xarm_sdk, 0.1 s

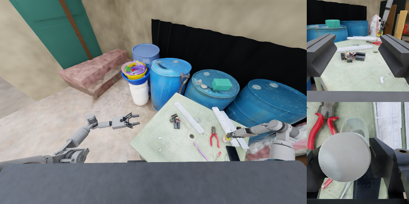R 404 -645 112, 19 -1 -98, -8 -100 0, 34. L 516 122 221, 16 -99 1, -99 -16 0, 57. Base. Camera 107 0 937, 64 0 -77, -1 -100 -1
right.set_servo_cartesian([404.3, -644.9, 112.1, -179.8, -10.8, -4.7])
right.set_gripper_position(386)
left.set_servo_cartesian([516.3, 122.0, 221.0, 0.4, -89.7, 99.1])
left.set_gripper_position(656)
base.move(0.0, 0.0, 0.0)

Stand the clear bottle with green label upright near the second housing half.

right.set_servo_cartesian([409.2, -644.0, 123.8, -179.9, -10.6, -4.8])
right.set_gripper_position(313)
left.set_servo_cartesian([516.3, 122.0, 221.1, -7.9, -89.7, 107.4])
left.set_gripper_position(670)
